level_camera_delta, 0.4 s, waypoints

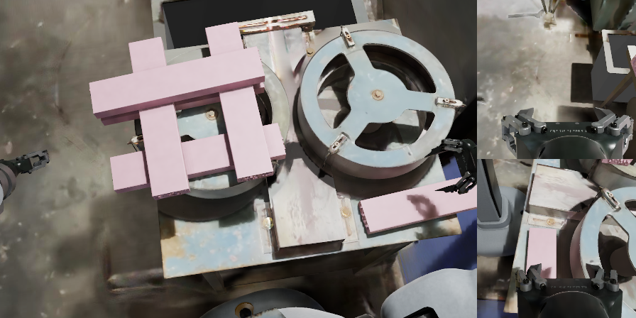R 437 1066 321, -43 90 1, -22 -12 97, 75. L -495 1085 371, -9 82 56, 98 -4 21, 101. Camera 1255, 0 95 32, 100 0 0

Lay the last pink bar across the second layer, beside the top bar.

R566529485486500496501 L500500500500500500501
